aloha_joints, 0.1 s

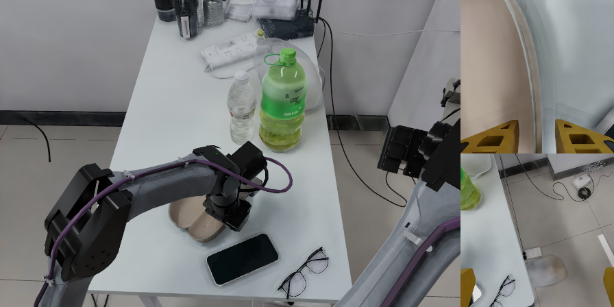R joints -42 74 104 -79 -16 -17, 242 -384 365, 65 -21 -73, -31 -95 -1, 93. L joints -45 124 94 -52 -2 -11, 319 -78 30, 13 -7 -99, -55 -83 -1, 22. Camera -109 -119 806, 63 5 -78, 5 -100 -3
[-0.779, 2.156, 1.649, -0.916, -0.037, -0.194, 0.24, -0.725, 1.295, 1.819, -1.383, -0.285, -0.304, 1.00]

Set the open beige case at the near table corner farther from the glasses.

[-0.782, 2.201, 1.655, -0.912, -0.041, -0.214, 0.12, -0.725, 1.295, 1.819, -1.383, -0.285, -0.304, 1.00]
